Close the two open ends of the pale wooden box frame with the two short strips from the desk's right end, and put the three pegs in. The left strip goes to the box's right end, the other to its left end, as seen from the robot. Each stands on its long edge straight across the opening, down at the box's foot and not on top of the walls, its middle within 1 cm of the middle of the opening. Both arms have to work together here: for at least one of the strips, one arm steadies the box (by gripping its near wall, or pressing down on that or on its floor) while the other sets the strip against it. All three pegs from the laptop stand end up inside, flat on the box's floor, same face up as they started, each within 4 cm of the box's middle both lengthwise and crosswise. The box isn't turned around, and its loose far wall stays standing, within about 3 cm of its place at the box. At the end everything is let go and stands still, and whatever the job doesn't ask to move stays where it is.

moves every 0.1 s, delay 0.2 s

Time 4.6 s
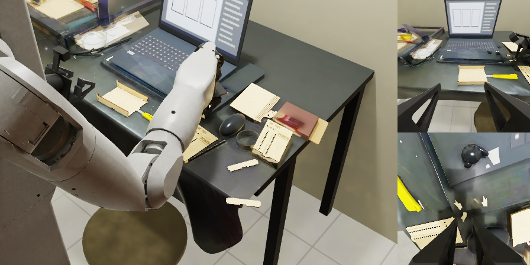C543 R505753536493599510587501550027e468706430 L418727545557539572578501438089e322712419

R499507499
R500506499
R500505500
R499506499
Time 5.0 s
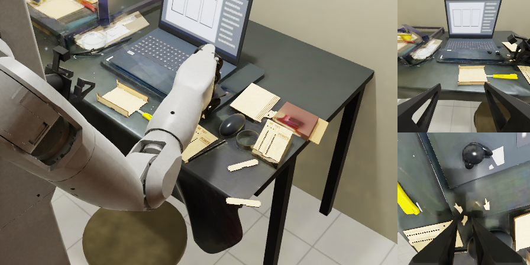C543 R504755537493599510587501550027e468707431 L418727545557539572578501438089e322712419

R499505499499500500480
R500505499499500500480
R501506499499500499489
R501504498
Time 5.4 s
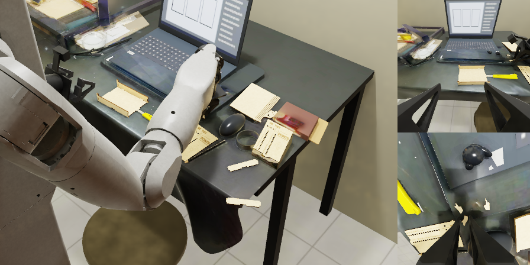C543 R504755537491599510587502550015e468706431 L418727545557539572578501438089e322712419

R501503498
R501503498
R501503498
R500503498
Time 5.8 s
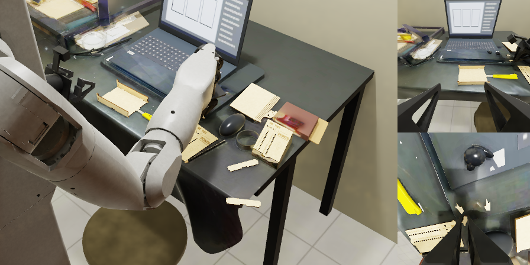C543 R504755537492599510586502550011e468706431 L418727545557539572578501438089e322712419

R500503499
R500503499
R500503499
R500503499
R500502499
R500502499
R500503499
R500503499
R500502499
R500502499
R500503499
R500490499
R500478499
R482471507500496501490
R469468518501493500490
R451477526501489500490
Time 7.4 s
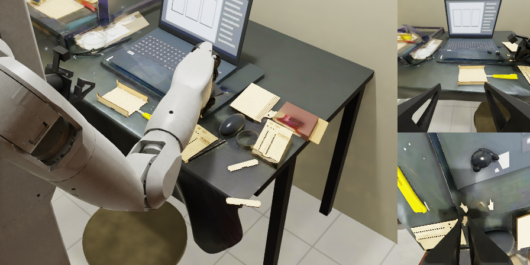C543 R501753536492599509586503551011e467707431 L418727545557539572578501438089e322712419

R439482533502487500490
R434487534502486501490
R435489533501486501490e487489524
R439491531500487501490e491486525
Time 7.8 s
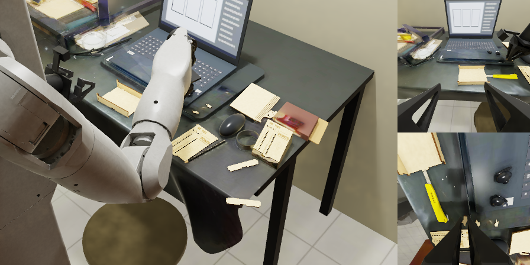C543 R482747544491599508577502563011e463705435 L418727545557539572578501438089e322712419

R442487532500487501490
R448487532501488500490
R443488531501487500490
R450495525501490501490e491483524
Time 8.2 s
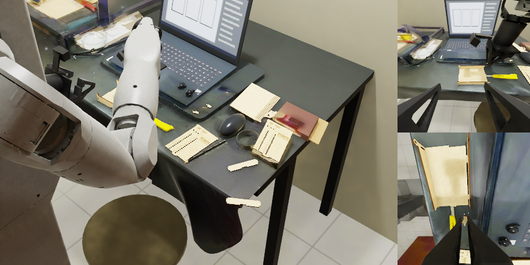C543 R458746555490599505565503576011e457701444 L418727545557539572578501438089e322712419

R461500520501492501490e498484519
R486504511500496500490
R501506509
R499506504
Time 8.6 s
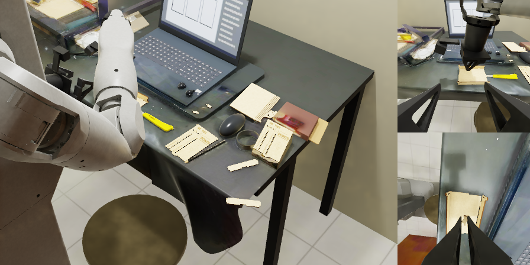C543 R437747563487599505552502585011e451696452 L418727545557539572578501438089e322712419

R498505502e510495504
R497500502e514494504
R503499501
R511495504
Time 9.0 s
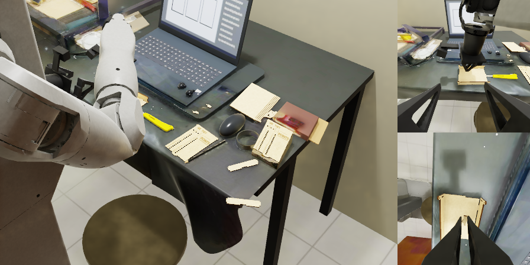C543 R436751564487599505552502586011e451695454 L418727545557539572578501438089e322712419

R509496502
R504496501
R502496501
R502497501
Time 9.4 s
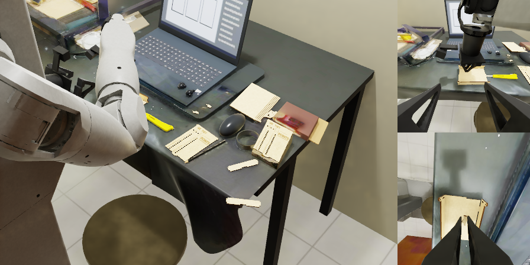C543 R437751565487599505552502586011e453694454 L418727545557539572578501438089e322712419

R502498501
R502499500
hold
hold
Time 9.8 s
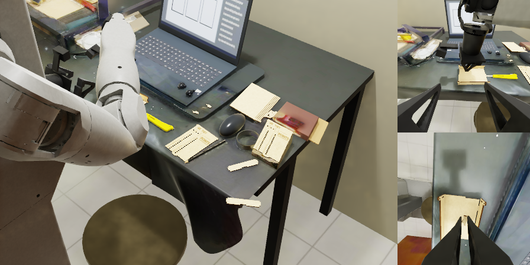C543 R437750565488599505552502585011e453694454 L418727545557539572578501438089e322712419

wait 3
R500506500
R501511500
R500513499
R499511499e505498501
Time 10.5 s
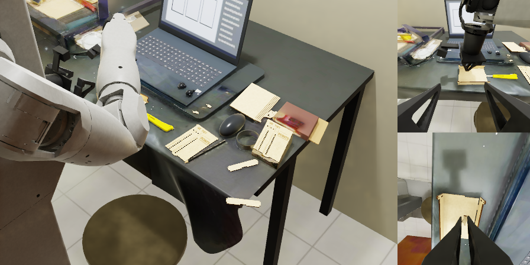C543 R439751565488599505553502585011e454694454 L418727545557539572578501438089e322712419

R498508500e507497501
R500507499
R505503501
R503502501
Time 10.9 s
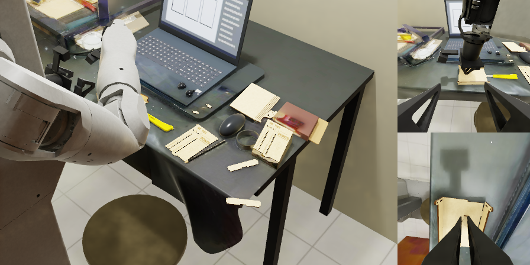C543 R437755564487599505552503586011e454694454 L418727545557539572578501438089e322712419

R500501500500499499514
R500501500500499500510e504498501
R500500501500500500509
hold
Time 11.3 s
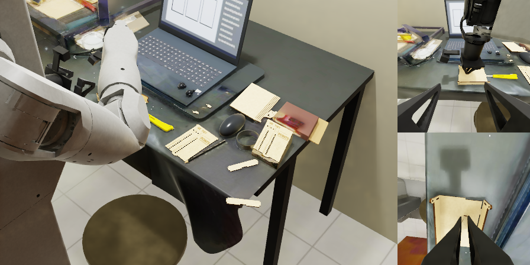C543 R438756564488599505552502585016e455694454 L418727545557539572578501438089e322712419

hold
hold
hold
hold
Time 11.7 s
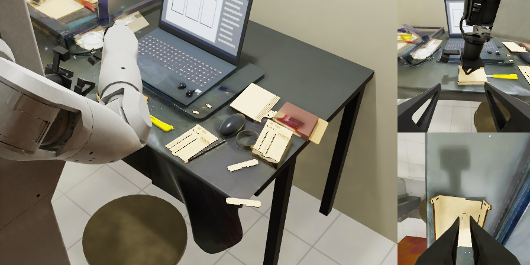C543 R438756565488599505552502586020e456693455 L418727545557539572578501438089e322712419

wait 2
R500489500
R500479500
R515468497501501500500
R529463496501503499500
R552476490501506499500e543496487
R566490488501508499500e545497483
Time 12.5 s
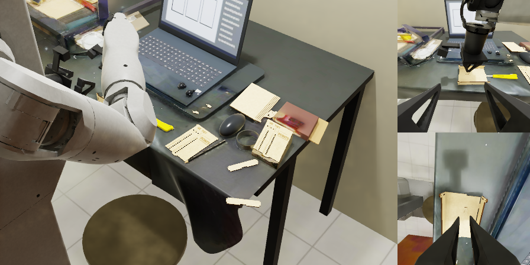C543 R439748563487599504552503585020e460693453 L418727545557539572578501438089e322712419

R573498483500509499506
R571499483499510499506
R563498483499509500500
R561497483500508500500
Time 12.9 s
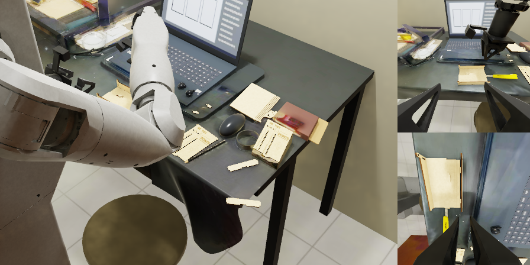C543 R465742559489599507562501579023e476691448 L418727545557539572578501438089e322712419

R561497483500508500500
R562496484500508500500
R559501485500507499500
R554505486500507500500
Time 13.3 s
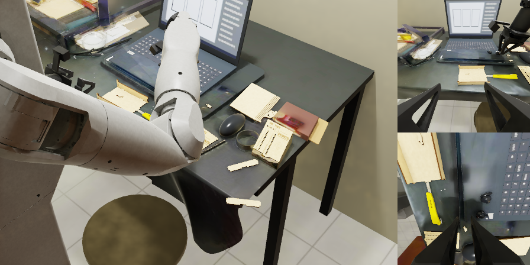C543 R487742553489599507571502571024e485691441 L418727545557539572578501438089e322712419

R534515490500504500500
R518523494499502500500
R505522497
R495517500
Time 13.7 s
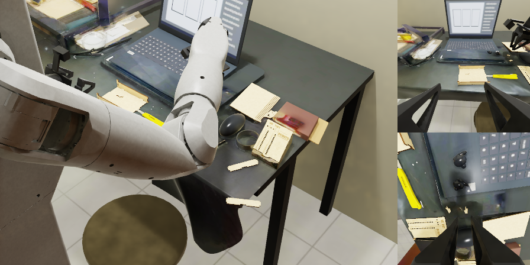C543 R508744549492599509577501564024e491690438 L418727545557539572578501438089e322712419

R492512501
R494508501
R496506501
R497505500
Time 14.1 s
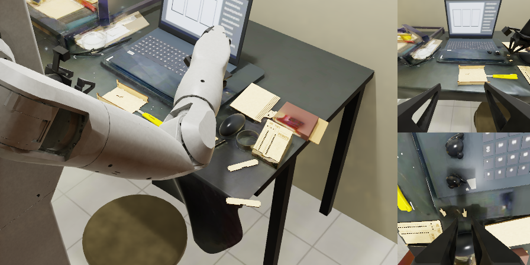C543 R509750548492599508577501564024e490690438 L418727545557539572578501438089e322712419

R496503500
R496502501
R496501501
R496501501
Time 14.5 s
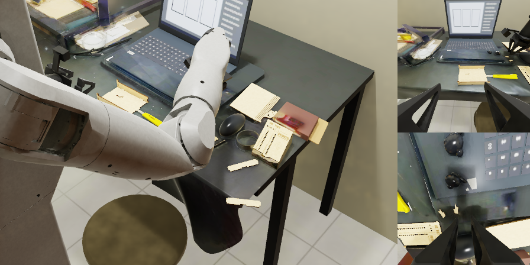C543 R509751548492599508577501564024e489691438 L418727545557539572578501438089e322712419

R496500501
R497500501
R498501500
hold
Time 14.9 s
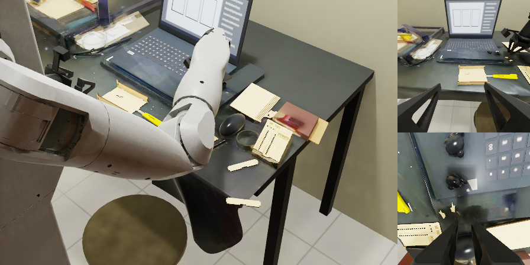C543 R508751548491599508577502564024e489691439 L418727545557539572578501438089e322712419

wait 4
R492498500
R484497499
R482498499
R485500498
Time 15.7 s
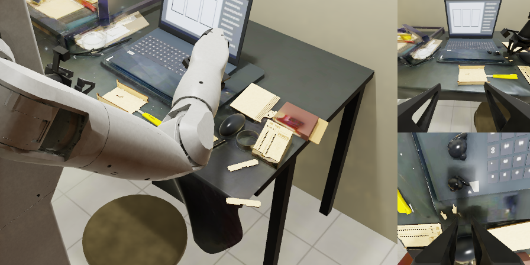C543 R506751549491599508576502565024e489691438 L418727545557539572578501438089e322712419

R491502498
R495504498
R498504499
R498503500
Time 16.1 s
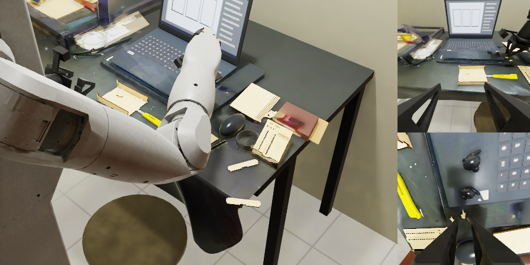C543 R501751548490599508576502565024e488693437 L418727545557539572578501438089e322712419

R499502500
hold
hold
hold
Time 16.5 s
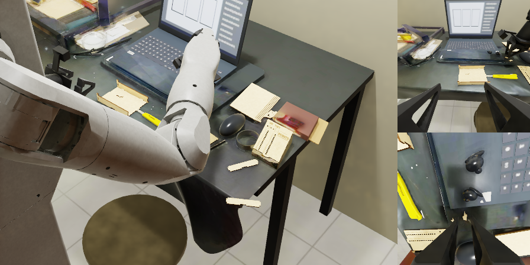C543 R500751548490599508576502565024e487693437 L418727545557539572578501438089e322712419

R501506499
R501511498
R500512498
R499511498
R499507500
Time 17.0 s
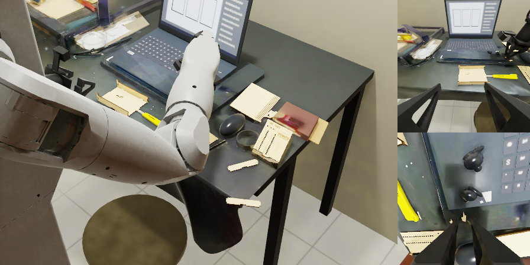C543 R501754548491599508577501564024e487694437 L418727545557539572578501438089e322712419

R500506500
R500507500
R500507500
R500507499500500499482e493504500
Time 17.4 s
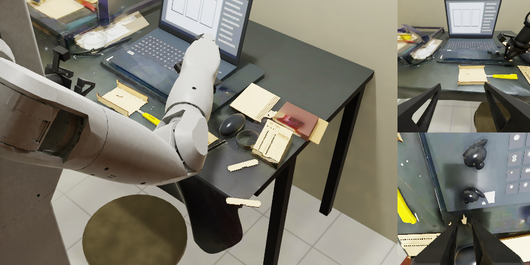C543 R501755548490599508577502564025e486694437 L418727545557539572578501438089e322712419

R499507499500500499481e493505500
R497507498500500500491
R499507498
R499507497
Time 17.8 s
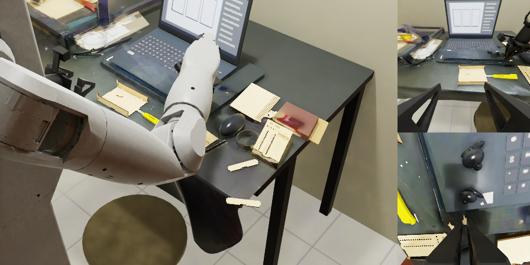C543 R501755548490599509577502564009e484694438 L418727545557539572578501438089e322712419

R499507498
R499507498
R499506498
R499507498
R499507497
R499507497
R499507498
R499507498
R499506498
R499506498
R499507497
R499507497
R499507497
R499507497
R499496498
R499485498
R482476500499497500500
R470469506500494500500
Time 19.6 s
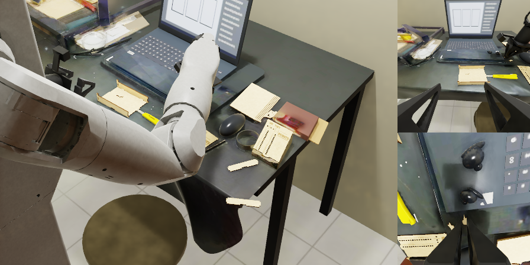C543 R500755548491599509576502564009e484695438 L418727545557539572578501438089e322712419

R453477510501492500500
R444484514502491500500
R435489515501490500500
R432490515500489501500
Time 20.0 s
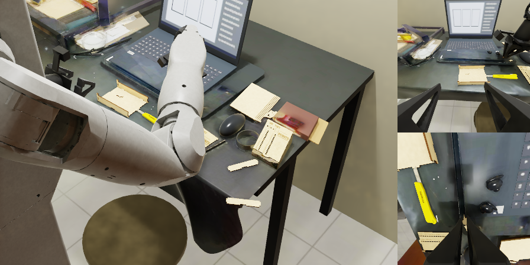C543 R487748549490599507571502570009e484695437 L418727545557539572578501438089e322712419

R434490514501490501500
R437489514501490500500
R442495513501491500500
R445503512500491501500
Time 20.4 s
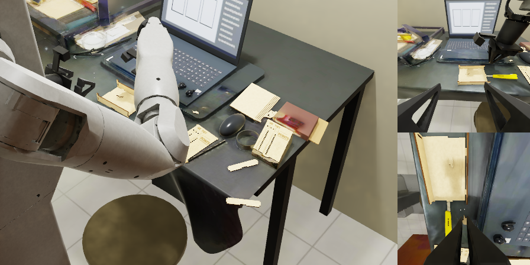C543 R462746554489599506560502580009e475696443 L418727545557539572578501438089e322712419

R463512509500494501500
R479519505500497500500
R490518501
R498516498e499500500
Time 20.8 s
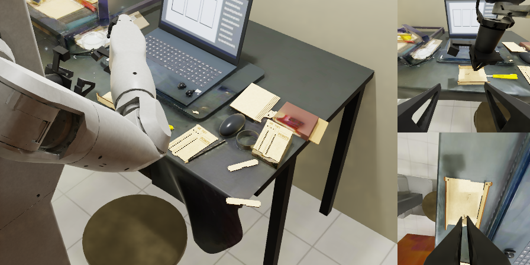C543 R442748558488599506552501586009e466696448 L418727545557539572578501438089e322712419

R500510500e502498501
R502506500
R505500503
R503499502
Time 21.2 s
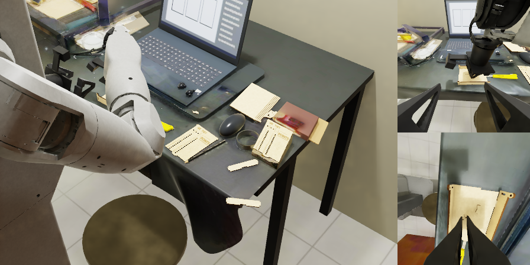C543 R439756556488599504551503586009e463697448 L418727545557539572578501438089e322712419

R503498502500500500510
R503498501500500500510
R503497501500500500508
R503497501
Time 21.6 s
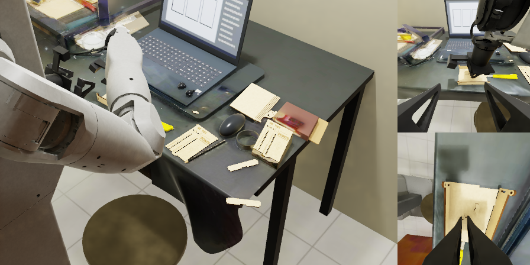C543 R440757557488599504551502586013e463697448 L418727545557539572578501438089e322712419

R502497502
R502497502
R502497501
R502498501
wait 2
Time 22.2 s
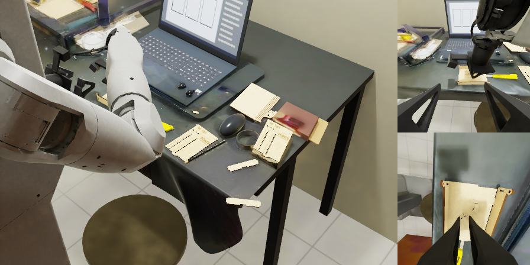C543 R441757557488599504551502586017e463697448 L418727545557539572578501438089e322712419

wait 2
R500488500
R500477500
R515468498501499500500
R534466493501498500500
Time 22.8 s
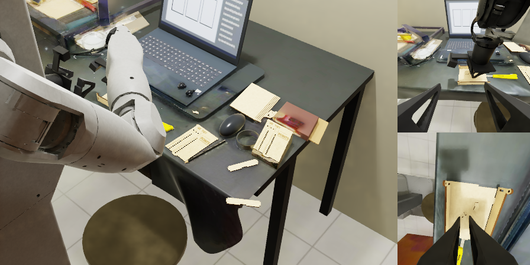C543 R440755557488599503551503586017e465696448 L418727545557539572578501438089e322712419

R556480486501497499500
R569493482500496498500
R570500478499496499508e547492477
R567500478499496500508e546489477
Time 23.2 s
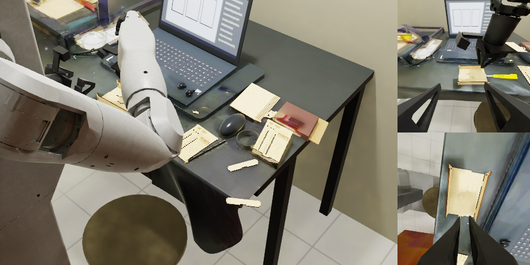C543 R453742554487599505547501588017e476694445 L418727545557539572578501438089e322712419

R567498478500496499505
R568495481501496498500
R562498482501496499500
R556504483500497499500e529487484
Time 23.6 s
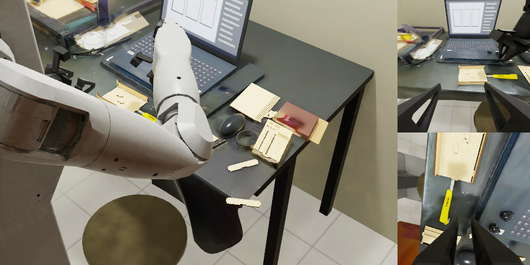C543 R478743546487599503541503591024e491691437 L418727545557539572578501438089e322712419

R537515488499498500500e519491490
R525522491
R512520497
R500518498
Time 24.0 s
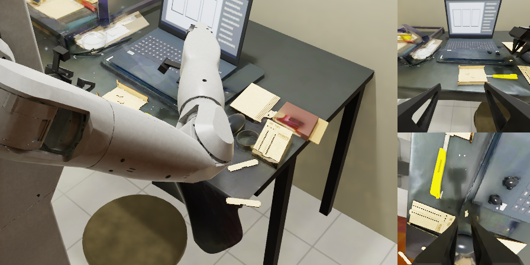C543 R497745541488599503537502593024e500687431 L418727545557539572578501438089e322712419

R495514499
R495512499
R497508499e503497500
R497506499e505496500
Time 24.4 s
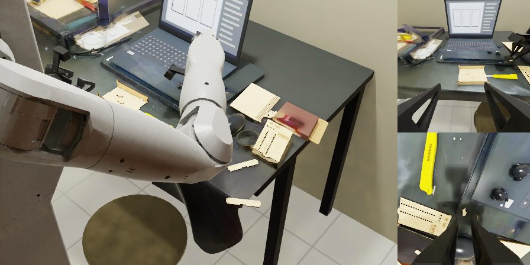C543 R499750541488599503537502593024e500688431 L418727545557539572578501438089e322712419

R500503499
R503500501
R504499501
R502500500
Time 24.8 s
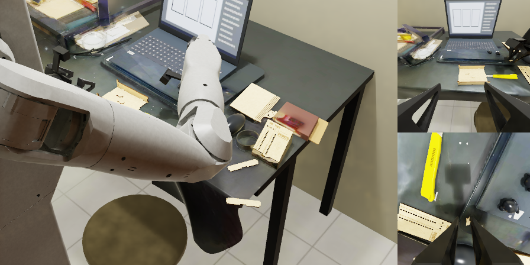C543 R496753540487599502535503594024e500688431 L418727545557539572578501438089e322712419

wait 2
R504501500
R506502501
R506502501
R503502502
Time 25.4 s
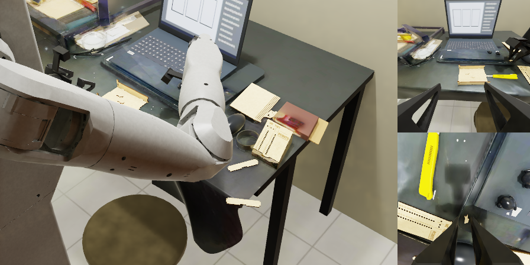C543 R498753540487599502536503593024e500687431 L418727545557539572578501438089e322712419

R500501502
R499501502
R498500501
R499500501
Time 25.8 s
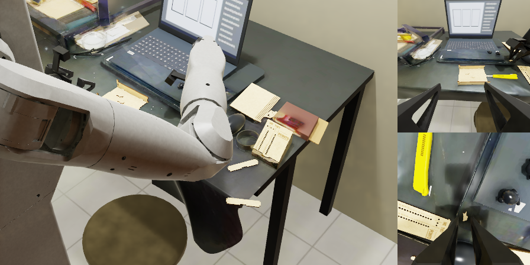C543 R500754540488599502537503593024e500687432 L418727545557539572578501438089e322712419

hold
R498499502
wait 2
R496502502
R494504503
R494506503
R496506501
R499506500
R500506500
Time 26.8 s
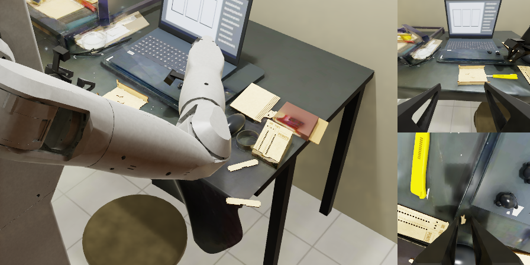C543 R499755541488599502537502593024e499687433 L418727545557539572578501438089e322712419

R500506500
R500506500
R500506500501500499482
R499506500501500499482
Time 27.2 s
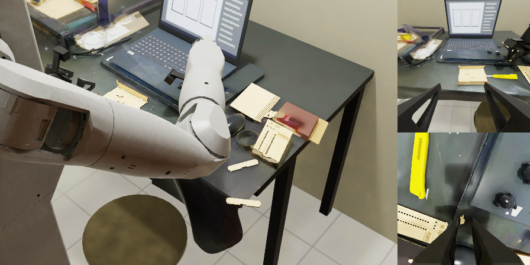C543 R499755542487599502537503593024e499687433 L418727545557539572578501438089e322712419

R499505498501500499492
R498504496
R499505496
R498505497
